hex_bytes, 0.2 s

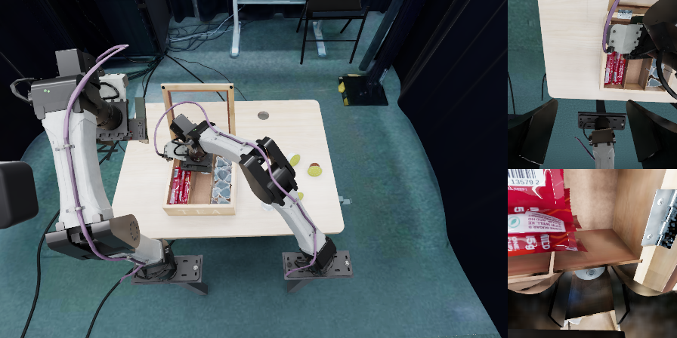R -176 826 495, -27 94 20, 0 -21 98, 49. L -323 549 402, -3 88 47, 100 0 6, 87. Camera 866, 0 87 50, 100 0 0

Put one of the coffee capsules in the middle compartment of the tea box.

86780C6AA800800800723800800800800800800000
